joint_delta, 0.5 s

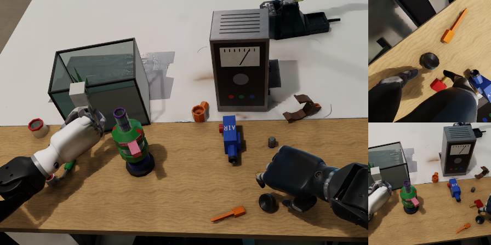R joints -36 -59 52 -16 -41 -11 15, 378 -194 47, 9 25 -96, 45 85 27, 42, tips -19 71 181, -20 136 190, -26 87 129, -44 91 126, -64 96 121. L joints -23 41 -38 3 139 11 9, 511 230 90, 95 28 -15, 28 -96 0, 30, tips 10 94 158, 9 155 163, 19 114 109, 37 109 105, 54 114 103. Camera 12 -189 710, 60 23 -76, 19 -97 -14

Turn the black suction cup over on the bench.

R476479574464376512432505t500501500i500500500 L500500500500500500500470t500500500i500500500r500500500
